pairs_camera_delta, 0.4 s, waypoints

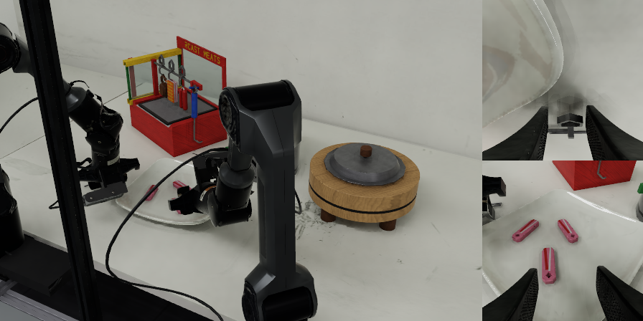R -92 67 1153, -33 -5 94, 93 -18 32, 48. L -306 64 1274, -18 56 81, -90 23 -37, 31. Camera 711, 0 -87 -50

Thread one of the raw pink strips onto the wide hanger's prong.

R: rotation rx=-0.1 ry=+0.1 rz=+0.0 grip=+1 | L: position x=-5 y=+0 z=+0 rotation rx=-0.5 ry=-0.7 rz=+0.4 grip=-31
